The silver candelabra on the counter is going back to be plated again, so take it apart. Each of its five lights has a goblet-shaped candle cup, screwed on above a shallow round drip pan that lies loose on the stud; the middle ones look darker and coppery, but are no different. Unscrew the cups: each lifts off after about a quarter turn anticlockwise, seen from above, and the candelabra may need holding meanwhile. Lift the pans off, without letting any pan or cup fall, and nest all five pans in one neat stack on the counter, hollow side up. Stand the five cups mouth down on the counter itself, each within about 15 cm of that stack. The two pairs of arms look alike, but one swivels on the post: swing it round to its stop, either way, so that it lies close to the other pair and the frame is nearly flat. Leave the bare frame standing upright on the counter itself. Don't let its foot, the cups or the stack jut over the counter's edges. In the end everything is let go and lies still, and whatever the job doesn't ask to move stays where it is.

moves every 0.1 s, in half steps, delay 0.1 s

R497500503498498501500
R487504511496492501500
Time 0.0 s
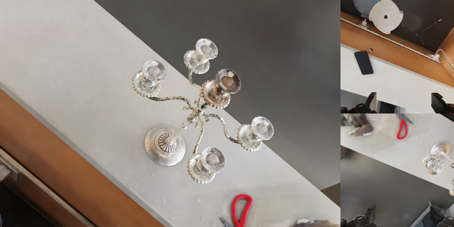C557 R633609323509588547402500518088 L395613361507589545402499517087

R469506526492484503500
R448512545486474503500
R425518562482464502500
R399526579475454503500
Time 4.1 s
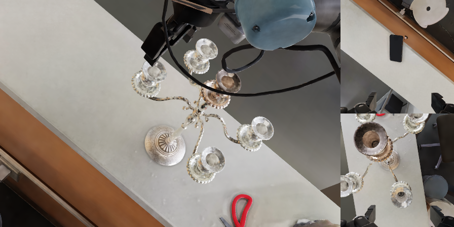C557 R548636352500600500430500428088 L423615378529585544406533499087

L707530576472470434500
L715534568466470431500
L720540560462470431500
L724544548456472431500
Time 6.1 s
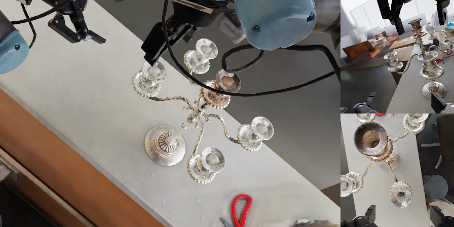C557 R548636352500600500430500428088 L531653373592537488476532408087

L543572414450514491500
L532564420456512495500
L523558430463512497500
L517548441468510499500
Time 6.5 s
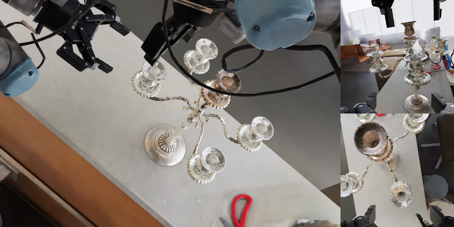C557 R548636352500600500430500428088 L537663361593528475471510405087

L512540451474508499500
L508528465482506498500
L504518477489504500500
L504510488494502500500
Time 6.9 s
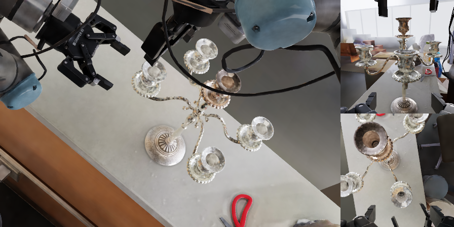C557 R548636352500600500430500428088 L538667356592525470468502405087

L502506493
L501504497
hold
hold
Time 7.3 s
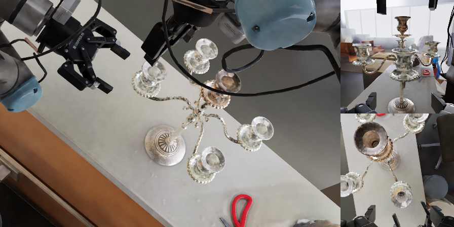C557 R548636352500600500430500428088 L538668355592525469468500405087

hold
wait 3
R500510500499500498481 L508500497500500500460
R500522500499500498481 L515502495500500500460
R500532500500500500481 L523506492500500500460
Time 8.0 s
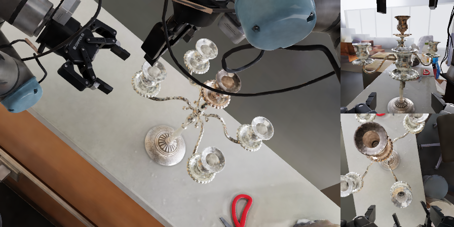C557 R548636352500600500430500428088 L539668355592525468468500405087

R499544498 L526506490
R499548498498500501490 L530508489500500500461
R499550498 L530508489500500500477
R499550498 L532508488500500500492
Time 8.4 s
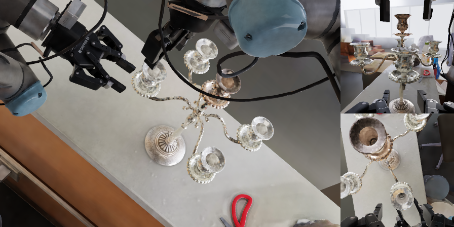C557 R548640352500600501430501428068 L542669354592525468467500405048

R500552500 L532508488500500500493
R500552500 L532508488
R500552500 L532508488
R500552500 L532508488
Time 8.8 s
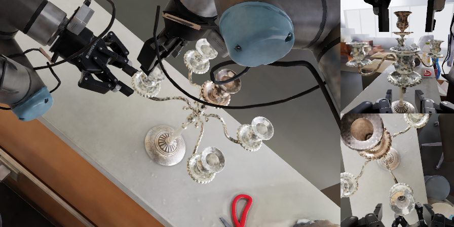C557 R548645352500600500430500428068 L545670352592525468467500405041

R500552500 L532508488
R500550500 L533508490
R499550498 L531508491
R499542498 L525508493
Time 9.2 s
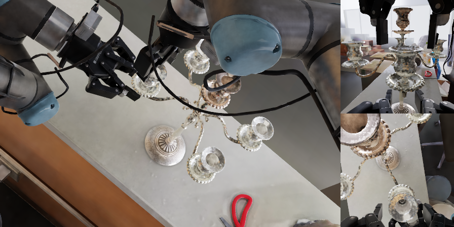C557 R548651352500600500430500428068 L549671351592525468467500405041

R499532498 L519506493
R499522498500500500460 L513504495500500500460
R499514498500500500460 L508502497500500500460
R500510500500500500460 L504500499500500500460
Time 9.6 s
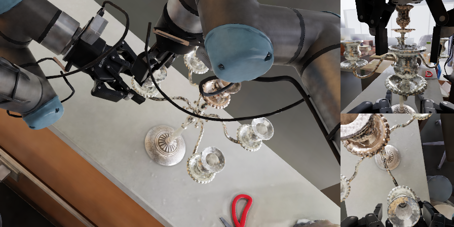C557 R548655352500600500430500428068 L552672350592525468467500406041

R500508500
R499506498497500499460 L500500500500500500468
R499506498497500499460 L500500500500500500484
R499506498497500499460 L501500502500498500493
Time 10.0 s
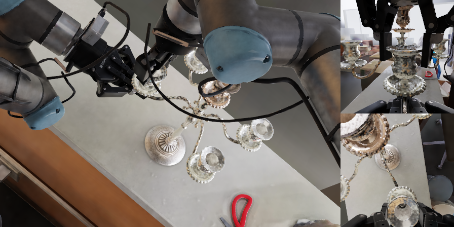C557 R548655352500600501430501428051 L552672350592525468467500406008

R499506498497500499460 L501500502500500500493
R499504498 L500500500500500500493
R499504496
R501504496
R501504496
R501504496
R501504496
R501502496
R499502496498482501490
R499502496498466501490
R499502496498450501490
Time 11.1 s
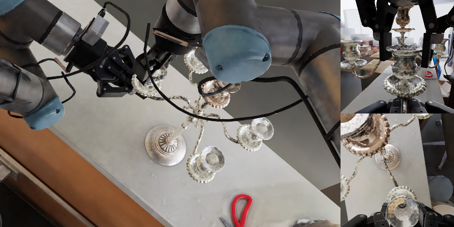C557 R548655352500600501431501427051 L552672350592525468467499406008

R499502498498440501490
R501502497500434500490
R501502497500432500490
R501502497500430500490
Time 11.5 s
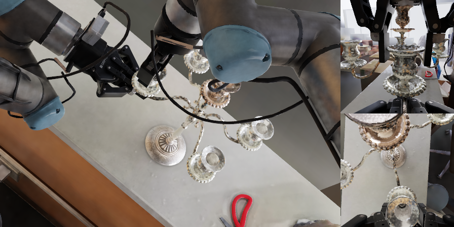C557 R548655352500600500450500413051 L552672350591525468467499406008

R501502497500430500490
R502502499499430498490
R502502499499430498490
R502502499499430498490
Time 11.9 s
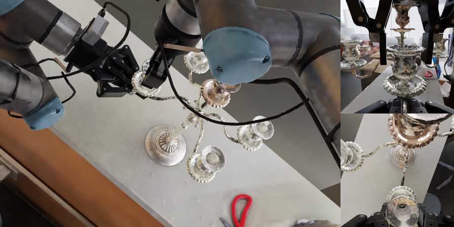C557 R548655352500600501477501403051 L552672350592525468467499406008

R502502499497430499490
R502502499497430499490
R502502499498430501490
R502500499500430500490
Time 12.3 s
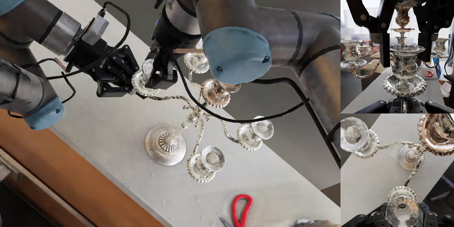C557 R548655352500600500507500400051 L552672350592525468467500405008

R500498500500430500490
R502498499500430500490
R502496499500430500490
R502494499500430500490
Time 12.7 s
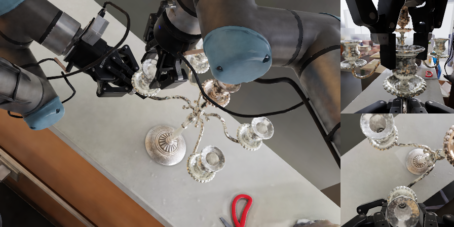C557 R548655351500600500535500406051 L552672350592525468467500405008

R502492499500430500490
R500492500500430500490
R500492500500430500490
R500484500500446500490 L500500500500500500540
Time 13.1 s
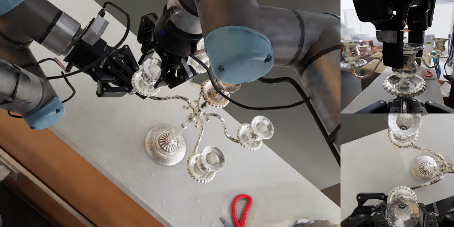C557 R548655351500600500564500423051 L552672350592525468467499406008

R501474502500464500490 L500500500500500500540
R501466502500480500490 L498500501500500500540
R501460502500490500490 L499500503500498500540
R501458502 L488498507500498500540
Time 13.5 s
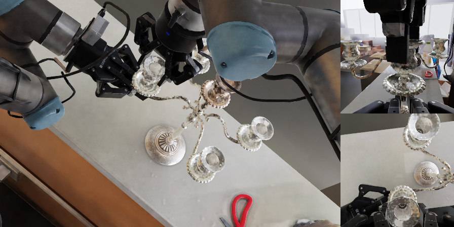C557 R548653351500600500574500433051 L552672350591525468467499406022

R500458500 L478496510500498500532
R500460500 L471494513500500500517
R500464500 L466492512500500500515
R500466500 L466492512500500500512
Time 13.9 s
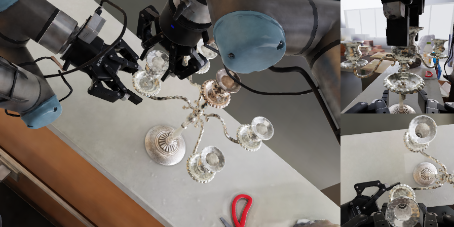C557 R548648351500600500575500434051 L550671351592524468468500405054

R500470500 L468492512500500500505
R500474500 L472494510
R500476500 L476494509
R500478500 L477496508
